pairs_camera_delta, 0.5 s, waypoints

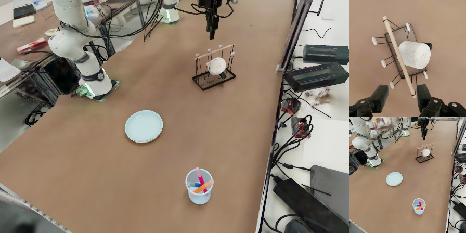R 171 -402 917, 6 61 79, 11 78 -61, 46. Camera 738, -11 -65 -75

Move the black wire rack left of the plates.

position x=+36 y=-26 z=+6 rotation rx=-5.1 ry=-10.3 rz=-16.5 grip=-1
